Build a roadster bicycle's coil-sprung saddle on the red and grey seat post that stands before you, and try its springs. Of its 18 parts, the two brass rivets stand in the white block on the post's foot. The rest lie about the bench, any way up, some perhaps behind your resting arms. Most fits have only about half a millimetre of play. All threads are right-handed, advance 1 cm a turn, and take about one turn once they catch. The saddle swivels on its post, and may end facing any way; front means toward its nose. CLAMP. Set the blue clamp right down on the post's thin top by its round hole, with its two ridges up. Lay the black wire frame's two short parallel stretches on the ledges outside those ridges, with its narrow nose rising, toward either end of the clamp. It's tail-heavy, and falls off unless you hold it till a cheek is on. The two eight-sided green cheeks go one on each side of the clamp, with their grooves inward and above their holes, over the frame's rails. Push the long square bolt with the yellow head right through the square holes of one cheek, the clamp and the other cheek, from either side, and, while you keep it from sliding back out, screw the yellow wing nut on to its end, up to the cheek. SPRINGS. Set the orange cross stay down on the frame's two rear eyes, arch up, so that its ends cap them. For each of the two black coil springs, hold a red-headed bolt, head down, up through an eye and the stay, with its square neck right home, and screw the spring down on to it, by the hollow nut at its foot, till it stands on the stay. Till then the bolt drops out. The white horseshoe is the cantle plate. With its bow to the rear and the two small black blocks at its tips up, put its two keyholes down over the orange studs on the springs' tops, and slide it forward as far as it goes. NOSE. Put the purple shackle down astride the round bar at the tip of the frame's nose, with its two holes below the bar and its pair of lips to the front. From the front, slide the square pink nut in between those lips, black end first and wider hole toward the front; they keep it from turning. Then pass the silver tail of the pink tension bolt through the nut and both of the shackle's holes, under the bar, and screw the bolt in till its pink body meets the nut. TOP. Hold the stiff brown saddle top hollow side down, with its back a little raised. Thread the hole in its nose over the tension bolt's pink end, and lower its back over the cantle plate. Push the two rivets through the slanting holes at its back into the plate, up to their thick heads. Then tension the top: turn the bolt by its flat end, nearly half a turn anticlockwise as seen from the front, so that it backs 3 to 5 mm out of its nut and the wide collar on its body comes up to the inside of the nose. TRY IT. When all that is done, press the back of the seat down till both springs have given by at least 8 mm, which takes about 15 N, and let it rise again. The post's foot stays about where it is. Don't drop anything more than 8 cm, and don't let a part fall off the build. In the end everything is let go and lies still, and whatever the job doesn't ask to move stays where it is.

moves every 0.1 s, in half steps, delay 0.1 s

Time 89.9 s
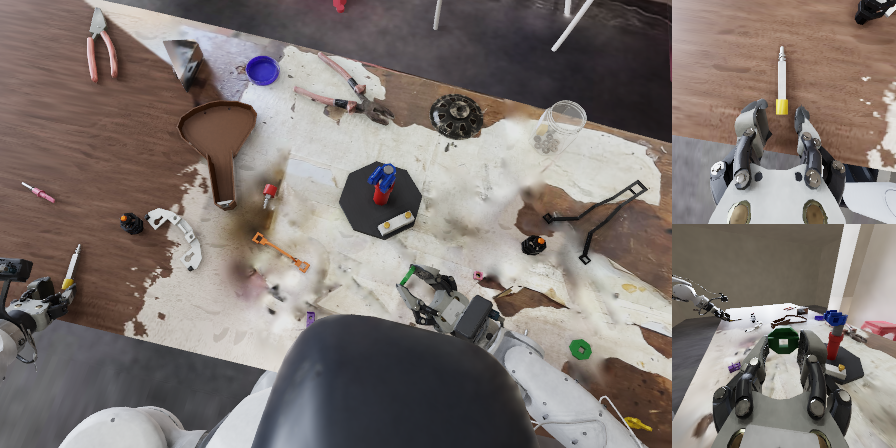C571 R530674285424475559562499579040e625664190 L359711288503575566600500494034e381630179

L499506506
L501504504500500500466
L500500502500500502466
L498500500500498502479
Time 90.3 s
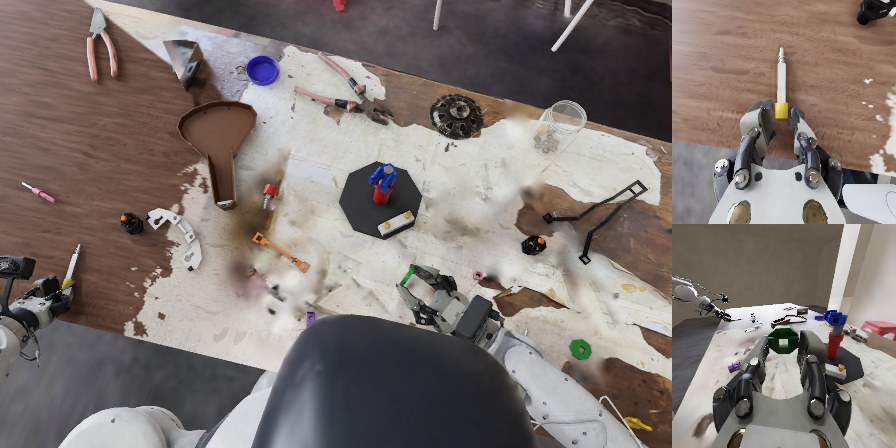C571 R530674285424475559562499579040e625664190 L359712289503575566600501494018e381630180

L500500500500500500485
L502500500500500498485
L500500500500500500485
hold
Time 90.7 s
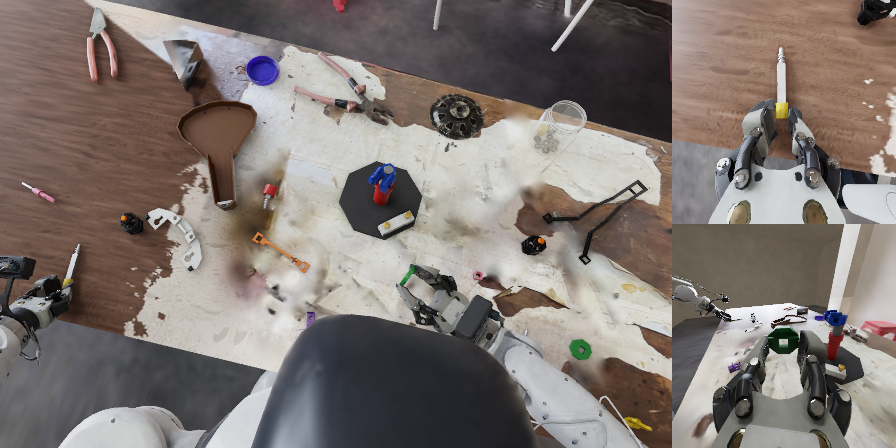C571 R530674285424475559562499579040e625664190 L359712289503575566600501494016e381630180

hold
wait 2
L500470500
L500440500
L513424512505504503490
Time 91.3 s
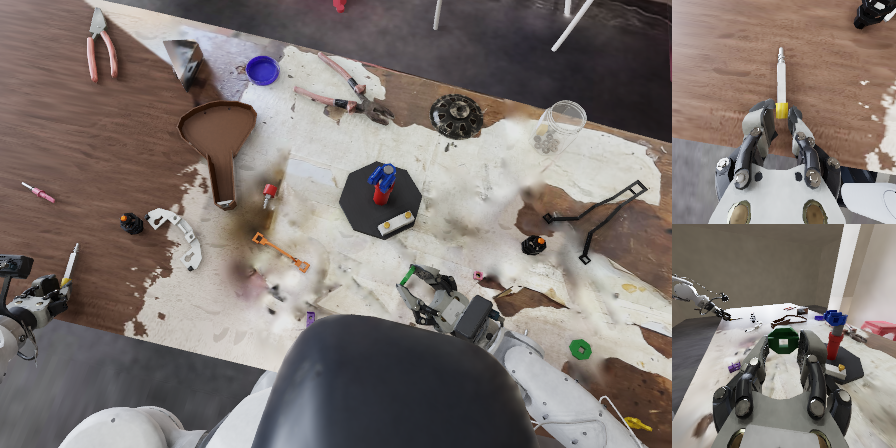C571 R530674285424475559562499579040e625664190 L359709289503575566600500495016e381629179

L530426524510510506490
L546446535514514507490
L551462538516516507490
L556468541515516505490
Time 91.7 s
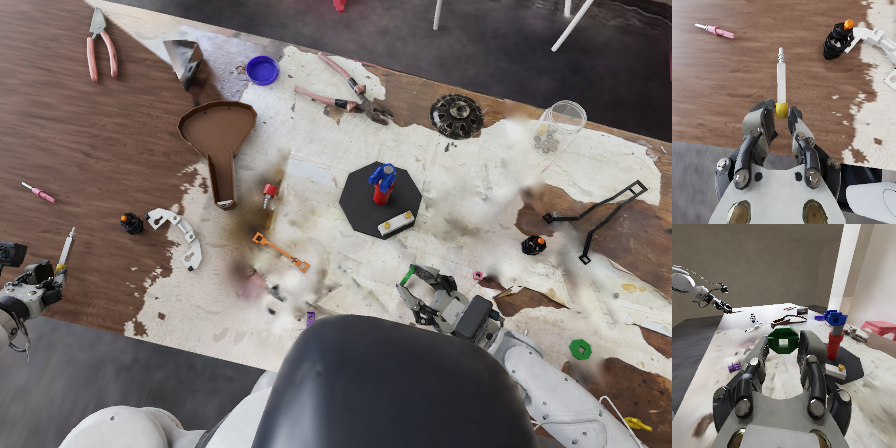C571 R530674285424475559562499579040e625664190 L366696294505570571599505488016e383627177

L537478529511510504490
L539478530511512504490
L549474537515514505490
L558468543518516506490
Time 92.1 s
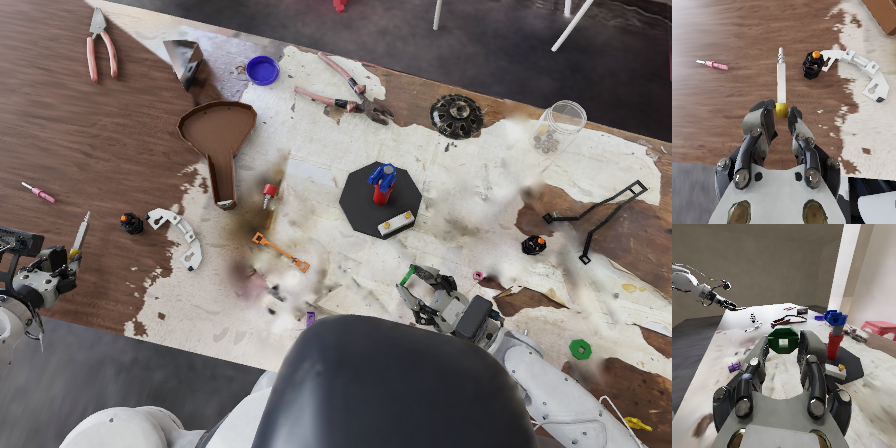C571 R530674285424475559562499579040e625664190 L374691300509564577597510480016e382629178

L541480528511512504490e492498510
L541480528511512504490e491496514
L546476533514514507490
L558470541516516507490
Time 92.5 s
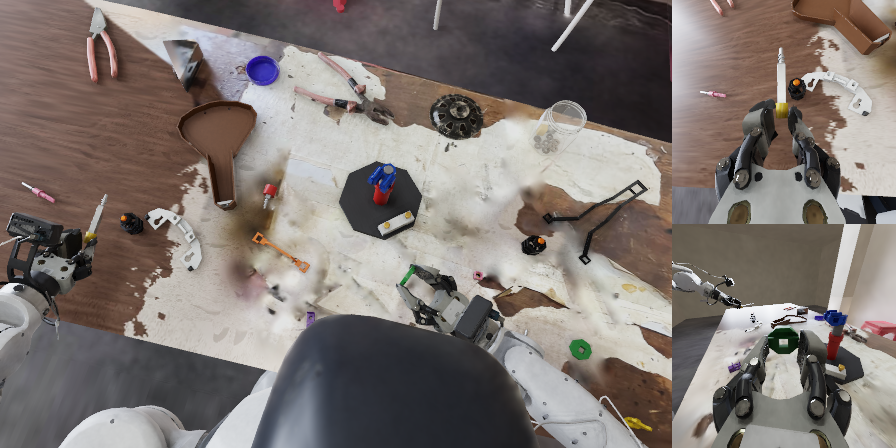C571 R530674285424475559562499579040e625664190 L383687307514556581595517472016e381630180

L539480528511512504490
L541480528511512504490
L548476535513514505490
L562470540515518505490
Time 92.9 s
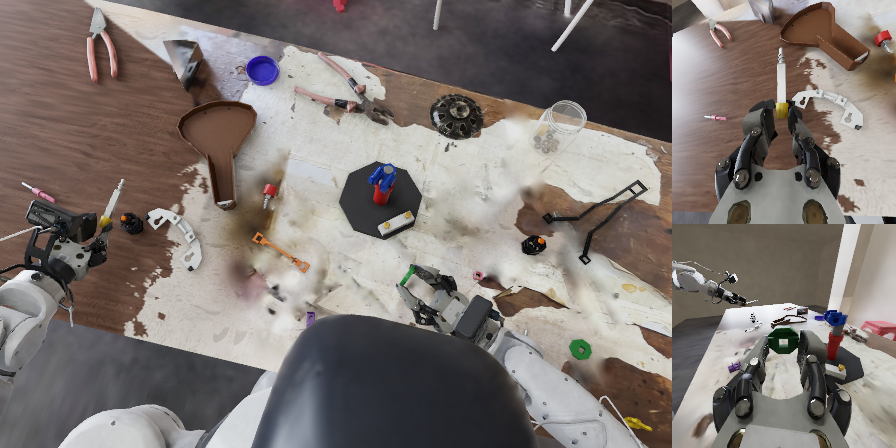C571 R530674285424475559562499579040e625664190 L392682314519549585591523466016e378632183

L540480526511512504490
L543482521513512505490
L555478527518516506490
L563478527518520506490
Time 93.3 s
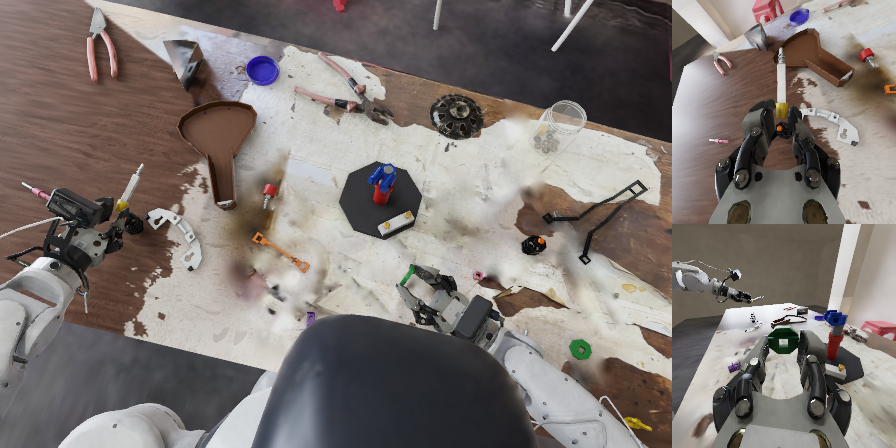C571 R530674285424475559562499579040e625664190 L402677319526542587586531460016e376633188

L564482521518520506490
L569484516520520508490e486494532
L558488512516518507490e487492527
L560496503514520507490
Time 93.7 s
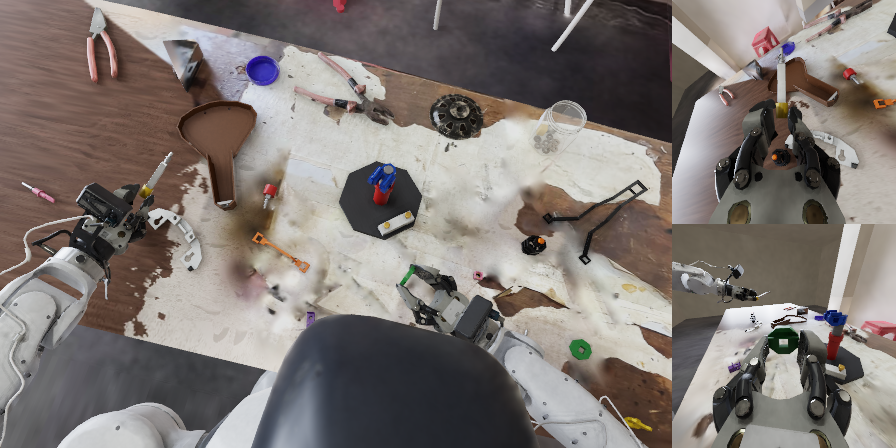C571 R530674285424475559562499579040e625664190 L414673324536531588578542454016e373634194

L568494502520522508490
L555496500515516505490
L554498495515516505490
L566498492521522510490
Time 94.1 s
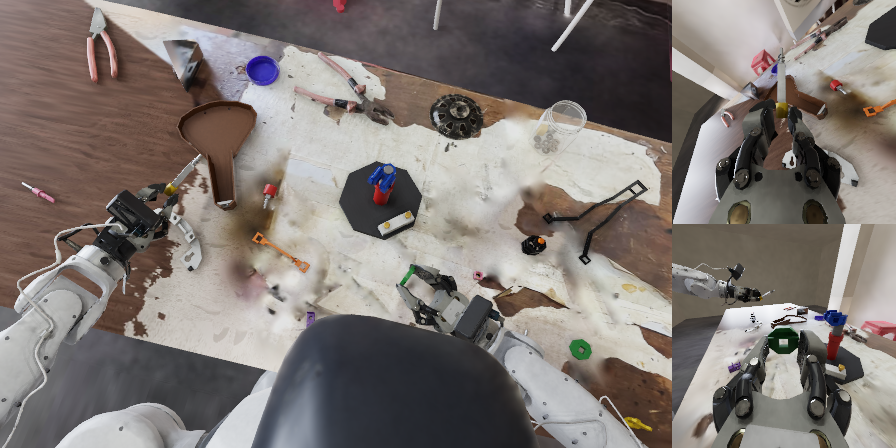C571 R530674285424475559562499579040e625664190 L426672324546522586569553450016e371634199

L554502493514518507490
L553502489515516505490
L564502484520520508490e490488539
L552506485513518505490e491488535
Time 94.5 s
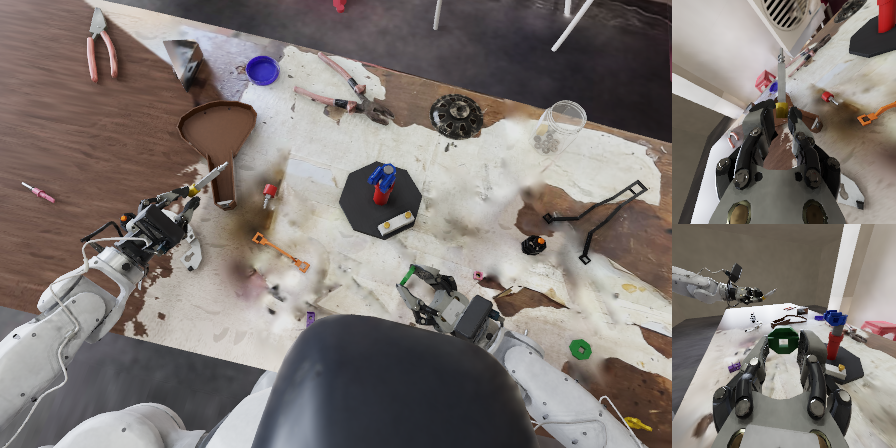C571 R530674285424475559562499579040e625664190 L437671322556513582559564450016e369634204

L552510483514518507490
L560508483521520510490
L550508485513518505490
L548510486512518508490
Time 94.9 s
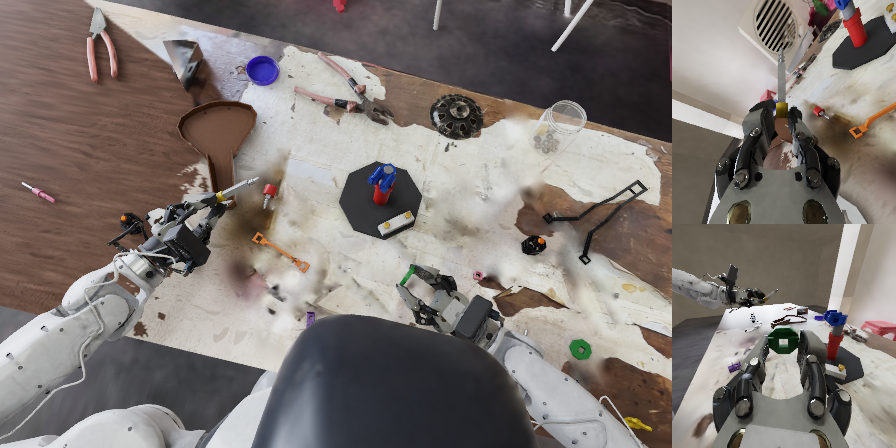C571 R530674285424475559562499579040e625664190 L449672319566506575548573452016e368633213

L560508483519520510490
L550506485513516505490
L550508485514516507490
L560508485521520510490
